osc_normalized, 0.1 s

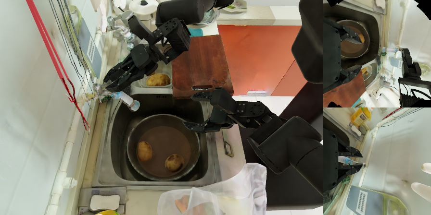R 623 79 441, 81 31 -49, 36 -93 0, 29. L 375 116 345, 71 -44 -55, -31 -90 31, 85. Camera 461 522 957, 0 -56 -83, -100 -1 0

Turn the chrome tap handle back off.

[-0.004, 0.006, 0.000, 0.000, 0.000, 0.000, 0.49, 0.000, 0.000, 0.000, 0.000, 0.000, 0.000, -0.60]
